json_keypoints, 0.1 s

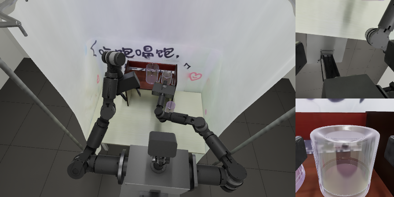R 666 -39 347, 99 -15 -3, -15 -99 0, 85. L 388 174 479, -6 -35 -93, 24 -91 33, 85. Camera -183 49 1310, 56 3 -83, 9 -100 2
{"right": {"points": [547.0, -21.8, 350.1, 673.4, 12.5, 346.9, 658.0, -91.4, 347.3]}, "left": {"points": [395.1, 216.6, 590.8, 400.7, 126.1, 496.2, 375.3, 222.3, 461.3]}}

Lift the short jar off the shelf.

{"right": {"points": [559.4, -24.1, 348.4, 685.5, 10.0, 345.0, 670.7, -92.4, 345.7]}, "left": {"points": [395.0, 216.5, 590.7, 400.6, 125.8, 496.2, 375.2, 222.4, 461.2]}}
